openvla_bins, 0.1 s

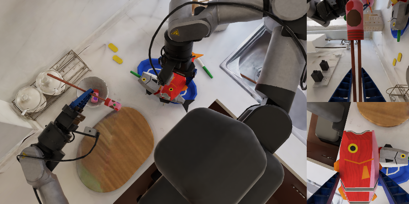R 87 -85 910, 5 53 85, -87 -40 30, 77. L -224 -34 862, 61 -78 14, 0 18 98, 17. Camera 1240, 0 -21 -98

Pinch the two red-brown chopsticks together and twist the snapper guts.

129 112 124 143 121 117 93 128 128 128 128 128 128 25
